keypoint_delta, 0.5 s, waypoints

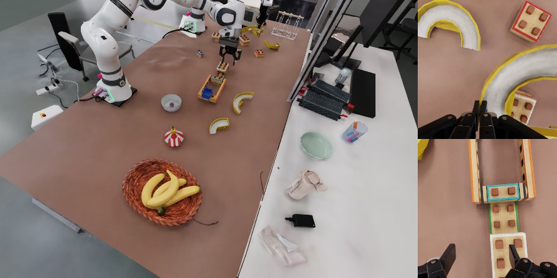R 182 735 1182, -6 98 -21, -92 3 38, 75. L 470 698 1687, -1 100 0, -77 -1 -64, 4. Camera 851, 5 81 59, 100 -7 0

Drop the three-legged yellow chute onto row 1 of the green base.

R533491330493504511514504533 L374499350508500499495499499
